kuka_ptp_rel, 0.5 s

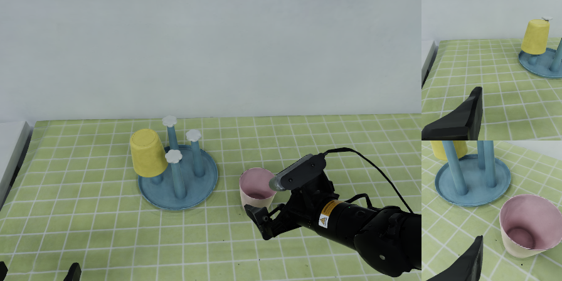R joints 35 94 -34 -1 -19 1, 327 -70 94, 66 45 -60, 56 -83 0, 100. L joints -3 0 1 0 19 -4, 178 285 153, 95 -6 -30, -6 -100 2, 100. Camera 29 40 575, 67 0 -74, -2 -100 -2

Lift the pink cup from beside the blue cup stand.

R: PTP_REL {A1 0.53, A2 9.84, A3 -5.19, A4 0.90, A5 -4.74, A6 -0.70}
